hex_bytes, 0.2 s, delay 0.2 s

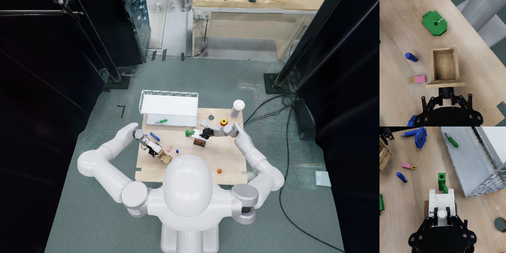R 75 1284 476, -68 70 20, 27 -1 96, 17. L -229 1329 350, 44 86 -27, -55 1 -84, 15. Camera 1415, -1 92 38, 100 1 0

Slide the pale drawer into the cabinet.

809803800800800800FFF985783919A0BA0F573FFF
